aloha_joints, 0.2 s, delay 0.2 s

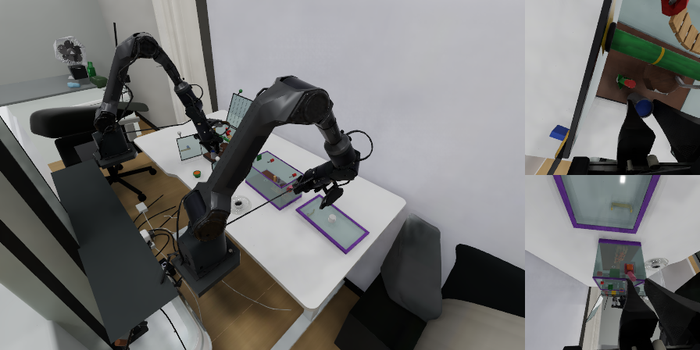R joints -18 128 -69 52 59 35, 366 -262 133, 7 67 -74, -100 2 -7, 22. L joints -16 123 -50 30 7 -66, 343 204 65, 26 -4 -97, 32 -94 12, 33. Camera -149 -625 653, 55 57 -61, 72 -69 0
[-0.278, 2.144, -0.869, 0.516, 0.129, -1.151, 0.34, -0.320, 2.231, -1.197, 0.902, 1.023, 0.608, 0.22]

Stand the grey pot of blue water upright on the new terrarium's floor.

[-0.271, 2.187, -0.889, 0.592, 0.108, -1.224, 0.23, -0.320, 2.231, -1.197, 0.902, 1.023, 0.608, 0.23]
